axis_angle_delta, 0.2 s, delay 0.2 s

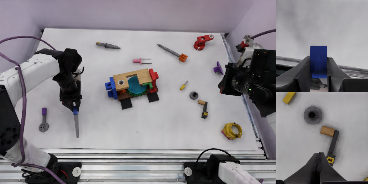R 285 -320 216, 71 -4 -71, -7 -100 -1, 0. L 242 248 74, -13 5 -99, 17 -98 -7, 16. Camera -2 3 704, 46 -3 -89, 0 -100 3

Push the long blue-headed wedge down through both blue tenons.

right position: 0.0 0.0 0.0; rotation: -0.10 -0.90 0.42 0.1
left position: 2.3 -2.7 4.7; rotation: 0.47 -0.86 -0.22 21.5; gripper: 0.0
